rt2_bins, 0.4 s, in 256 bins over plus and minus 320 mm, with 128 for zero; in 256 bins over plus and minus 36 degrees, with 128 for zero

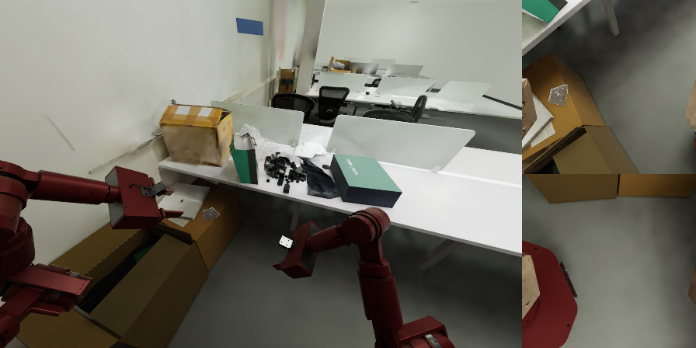R 487 -78 160, 22 45 -87, 90 -43 1, 74. L 541 247 341, 52 -42 -74, -79 -56 -23, 74. Base. Camera 226 -1 702, 78 0 -62, 1 -100 2

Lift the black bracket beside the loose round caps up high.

0 128 128 128 128 128 128 0 128 128 128 128 128 128 1 135 125 128
